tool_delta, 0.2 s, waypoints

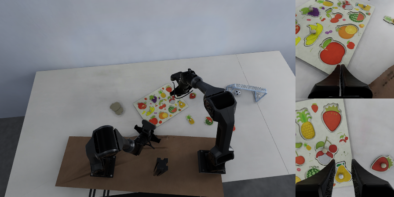R 195 913 501, -6 99 12, 91 1 41, 26. L 17 959 289, 39 68 63, 85 0 -52, 0. Camera 976, -1 89 46, 100 1 0

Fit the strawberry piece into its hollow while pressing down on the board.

R490542488497500517499 L487499500500495500500
